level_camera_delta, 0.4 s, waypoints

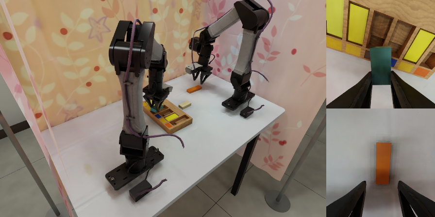R 196 549 1019, -16 98 -12, -59 0 81, 50. L -35 531 737, -4 100 5, 83 6 -55, 28. Camera 608, 0 59 81, 100 0 0

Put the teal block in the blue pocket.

R500500499500500500501 L530497510496533497490
